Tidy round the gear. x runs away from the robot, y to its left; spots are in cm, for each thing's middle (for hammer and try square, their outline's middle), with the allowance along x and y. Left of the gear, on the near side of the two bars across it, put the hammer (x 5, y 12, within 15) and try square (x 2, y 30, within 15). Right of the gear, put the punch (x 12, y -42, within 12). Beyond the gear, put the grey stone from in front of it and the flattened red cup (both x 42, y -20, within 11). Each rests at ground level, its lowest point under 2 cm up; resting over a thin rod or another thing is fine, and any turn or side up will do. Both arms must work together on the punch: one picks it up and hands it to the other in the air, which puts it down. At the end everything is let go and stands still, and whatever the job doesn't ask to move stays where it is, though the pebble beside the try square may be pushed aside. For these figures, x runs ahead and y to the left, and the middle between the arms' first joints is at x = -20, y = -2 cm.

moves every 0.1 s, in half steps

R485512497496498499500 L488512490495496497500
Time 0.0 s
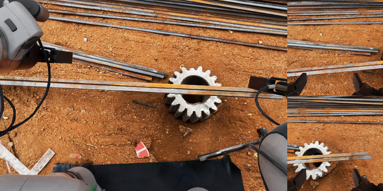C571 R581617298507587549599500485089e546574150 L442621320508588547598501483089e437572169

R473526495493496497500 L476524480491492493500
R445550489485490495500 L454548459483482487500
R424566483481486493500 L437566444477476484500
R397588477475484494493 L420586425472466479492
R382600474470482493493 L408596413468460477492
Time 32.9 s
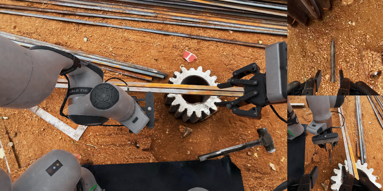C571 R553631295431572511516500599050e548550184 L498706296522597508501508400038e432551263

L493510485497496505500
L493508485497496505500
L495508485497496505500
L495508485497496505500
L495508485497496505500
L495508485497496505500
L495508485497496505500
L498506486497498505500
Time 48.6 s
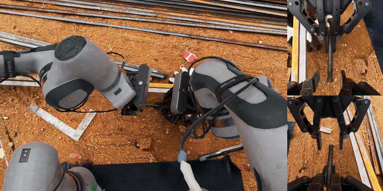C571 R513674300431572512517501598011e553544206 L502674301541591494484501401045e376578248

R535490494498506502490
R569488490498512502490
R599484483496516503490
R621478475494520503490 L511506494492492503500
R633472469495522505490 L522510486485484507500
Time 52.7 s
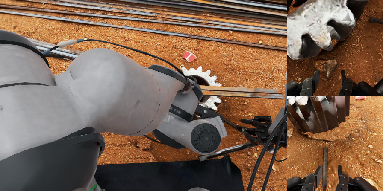C571 R604709292440568541567515572036e586559247 L549706282512597520589499454045e468555261

R517378469461534507500 L490510504
R508392462444550508500 L489510504
R497428458436562507500 L489510504
R489460459432570504500 L489510504
R487480458431574502506 L489510504
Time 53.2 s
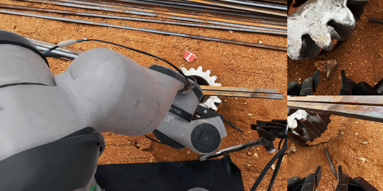C571 R610695287450579535585537537037e575549231 L549706282512597520589499454045e468555261

R490490457433578500506 L489510504
R495490458437580497506 L490510502
R497490462440584496500 L492508501
R498488464446586493500 L494506501
R500488465449588489500 L496502501
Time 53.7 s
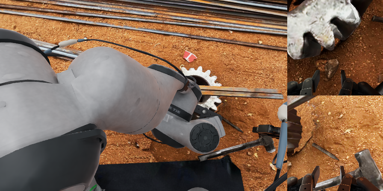C571 R612695281467592522589538474044e568546221 L548708282511598519589499454045e469556261

R500488465453588486500
R502488465457590485500
R504488463462592482506
R507490460464594480506
R506496462470590477505
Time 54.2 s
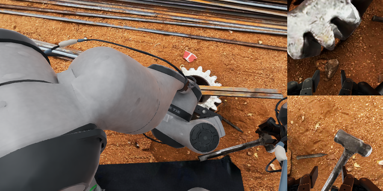C571 R615694275486599510560516422050e562545215 L548708282511598519589499454045e469556261

R504500465474584476500
R503518469480572479500
R501534471484562480500
R500544478490542488500
R497550484493524493500
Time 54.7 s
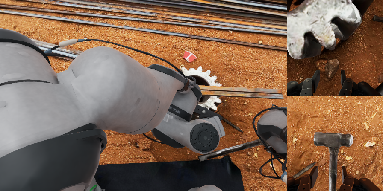C571 R616697271499600502526502404050e559545216 L548708282511598519589499454045e469556261

R498540490495512497500
R499528492495508497500
R497516494496504499500
R497508496
R498504498
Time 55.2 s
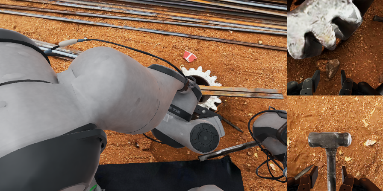C571 R616701270500600501523501403050e562545220 L547708282510598520589500454045e469556261

R500504498
R500504498
R500504498
R500504498
R500504498
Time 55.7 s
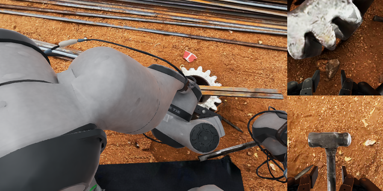C571 R616701270500600501523501403050e563545220 L547708282510598520589500454045e469556261

hold
hold
hold
hold
hold
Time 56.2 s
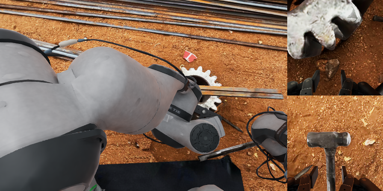C571 R616701270500600500522500403050e563545220 L547708282511598520589500454045e469556262

hold
L503510506502500500500
L508520511506500499500
L511532514
L515546514504498499500
L514548508
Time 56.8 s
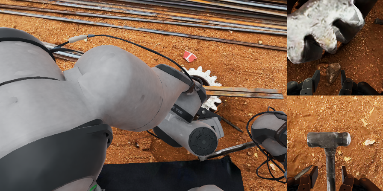C571 R616701270500600500522500403050e563545220 L548710284511596524589501454045e470557263

L513546504
L511538502
L508530501
L506526501
L504524499
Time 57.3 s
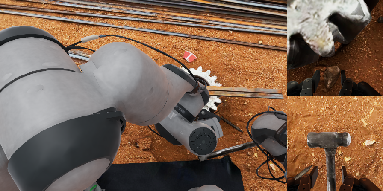C571 R616701270500600500522500403050e563545220 L549714285511596524589501455045e473560267

L504520499498502500460
L502516500498502502460
L502514500498500502460
L502514498498500500468
L502512498498500500478
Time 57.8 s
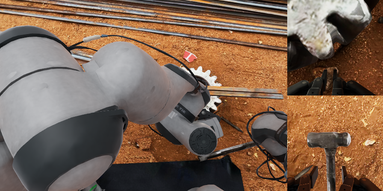C571 R616701270500600500522500403050e563545220 L549715285511596524589501455016e474561267

L499514496498500500485
L499514496498502502485
L499514496498502502485
L499514496
L499514496
L499514496
L499514496
L499504494
L499494492496502501490
L496476489
L493460483496502499490
L491442481496502499490
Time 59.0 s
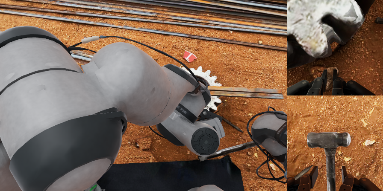C571 R616701270500600500522500403050e563545220 L551713284511597523590500456016e473560266

L480428481496504499490
L473428484
L469432487498504498490
L470444489
L474454488
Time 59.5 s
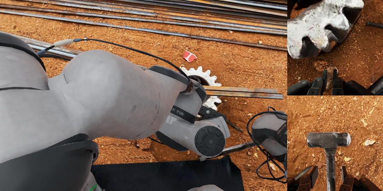C571 R616701270500600500522500403050e563545220 L550703281512597522590499456016e467554259

L478468492
L481480495
L485488497
L487492496495504497490
L489492496495504497490
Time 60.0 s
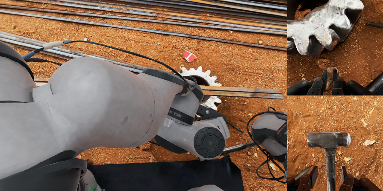C571 R616701270500600500522500403050e563545220 L549701281511597522590499456016e465552256

L491492495495504497490e492490479
L491492495
L491490497
L491490497
L493488497
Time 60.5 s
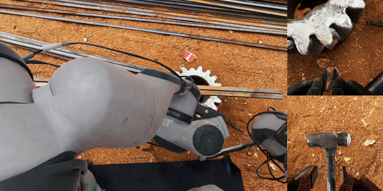C571 R616701270500600500522500403050e563545220 L548701281512597521590499455016e465552255

L493490497
L493490497
L493490497
L493490497
L493490497
L493490497
L491490497
L492492499
L494494501
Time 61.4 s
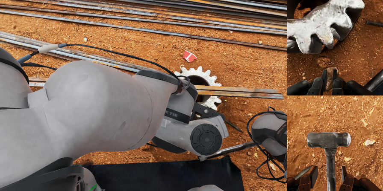C571 R616701270500600500522500403050e563545220 L548700280513597520589498455016e465551254

L496496499
hold
hold
hold
hold
hold
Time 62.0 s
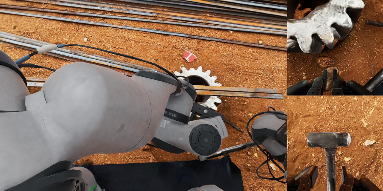C571 R616701270500600500522500403050e563545220 L547700280513597520589498454016e464551253

hold
hold
hold
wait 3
L502482500
L502464500
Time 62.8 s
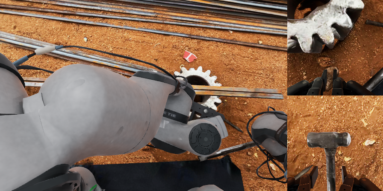C571 R616701270500600500522500403050e563545220 L548699280513597519589497454016e464550251

L502442500
L498430502
L493422509
L490418514505500505490
L496408525503500508490
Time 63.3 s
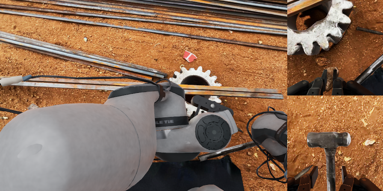C571 R616701270500600500522500403050e563545220 L550686281515597518589494455016e459547239

L504400534502502510490
L531400564498502511490
L558402587495502509490
L582434618490502510490
L593468638486500511490
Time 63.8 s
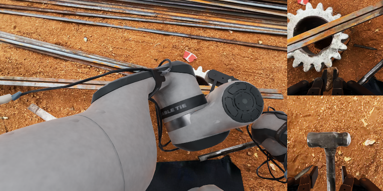C571 R616701270500600500522500403050e563545220 L556667294512597520589498454016e456546234

L596504656484500511490
L596528666479500510490
L589540671479498510490
L579542675479498510490
L569540683481498509490
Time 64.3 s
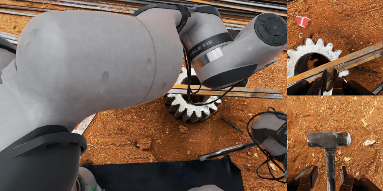C571 R616701270500600500522500403050e563545220 L569666322509599513589498454016e466555261

L559538689483498509490
L548546693486498511490
L540556692486498511490
L531590679486498511490
L525622668488498510490e591692604
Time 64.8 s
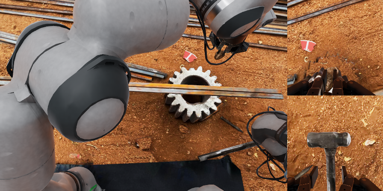C571 R616701270500600500522500403050e563545220 L576670353506600507588498453016e475574282

L516662637490498510490e586692584
L509690608492498510490
L502694571491498508490
L496684549493496507490
L490658538497496507490
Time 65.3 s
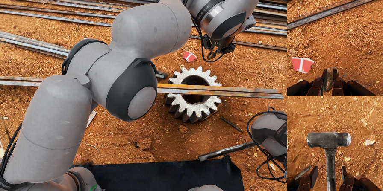C571 R616701270500600500522500403050e563545220 L578698366503600501588498453016e485597292

L488634535501496504490
L485606531503496504490
L483586529503496504490
L482562527503496506490
L482546525503498506490
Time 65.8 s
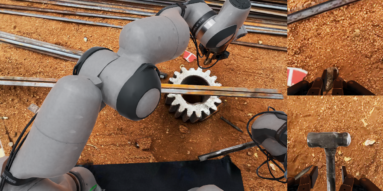C571 R616701270500600500522500403050e563545220 L579711367504600501588497453016e488606294

L482536523503498506537
L481534522501498506537
L479536522501496506536
L477538520501496506527
L475540519501496506518
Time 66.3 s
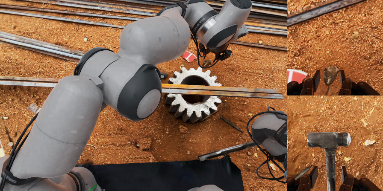C571 R616701270500600500522500403050e563545220 L580711368504600502588497453048e488607294

L474540517499496506509
L476540516499496506500
L476540516499496506500
L476540516499496506500
L476540516499496506500
L476540516499496506500
L478536514499496506500
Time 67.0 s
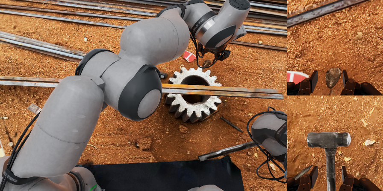C571 R616701270500600500522500403050e563545220 L578713369503600502588498453052e488608294

L483526509
L491494506
L492468501
L494430501
L493400495
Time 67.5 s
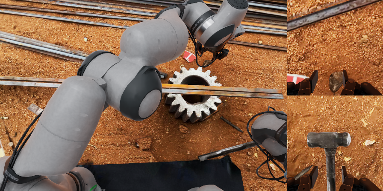C571 R616701270500600500522500403050e563545220 L578712371502600503589499454052e488609294

L486362490
L477336486
L450324482
L425326479494498503500
L385352471492496503500
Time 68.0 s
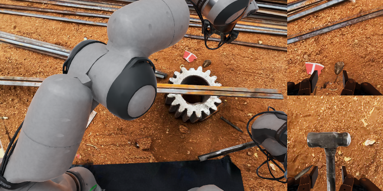C571 R616701270500600500522500403050e563545220 L575683374503600505589500455052e483595292

L352378465490496504500e399334459
L324416458491498506500e389336448
L305444453491496508500
L307470453493496507500
L317488453495496505500
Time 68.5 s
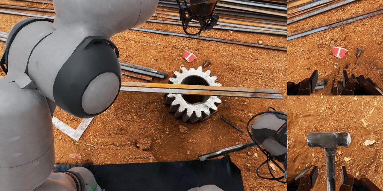C571 R616701270500600500522500403050e563545220 L548668375500600501590500457052e468575288

L343496452
L366500452
L399498455498498500500
L419496457
L449496462
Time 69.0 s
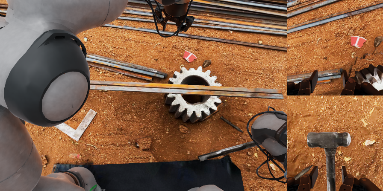C571 R616701270500600500522500403050e563545220 L528668373499600500591501459052e459565282

L466498467
L479498471
L483500473
L486498476
L486498476
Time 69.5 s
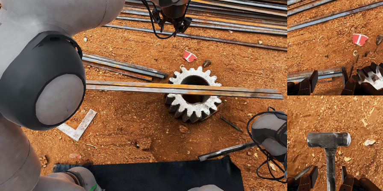C571 R616701270500600500522500403050e563545220 L527668372498600500591501458052e458563280

L486498478
L486498478
L486498478
L486498478
L486498478
L484498478
L484502480
L489506486
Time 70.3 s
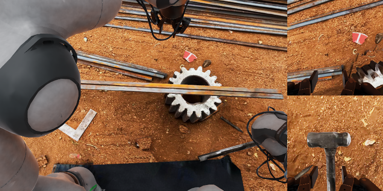C571 R616701270500600500522500403050e563545220 L525666370500600500591500459052e457561278

L494506491
L499506496
L502504500
L505504503
L505504503
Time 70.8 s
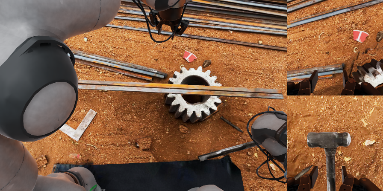C571 R616701270500600500523500403050e563545221 L524667368499600500591501459052e456561277

L505504503
L505504503
L505504503
L505502503
L505502503
L505502505
R496512501 L505502503
R492522501500498500500 L505502503
R490542502 L505502503
R486562502500496498500 L505502503
R488572502 L505502503
R490574502 L505502505
R492566501 L505502503
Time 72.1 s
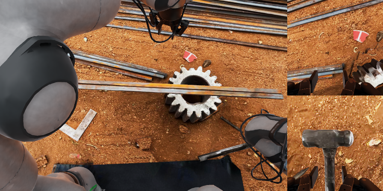C571 R614709269500600499524499403050e569547227 L524667368499600500591501459052e456561277

R495556505 L505502503
R497538509 L505502505
R500526510 L505502505
R502516512502498500460 L505502503
R500512512504498499460 L505502505
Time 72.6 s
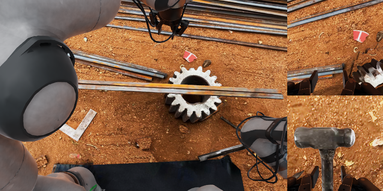C571 R614714269500600499525499403042e573549232 L524667368499600500591501459052e456561277

R500510510504500499460 L505502503
R501510508502500498463 L505502503
R503510506502500498474 L505502503
R503512504502500498478 L505502503
R503512504502500498478 L505502505
R503512504502500498478 L505502503
R503510504 L505502503
R503510504 L505502505
R503510504 L505502505
R503510504 L505502503
R503502504 L505502503
R503494504 L505502503
R503478504 L505502505
R503464504 L505502503
R503446504 L505502503
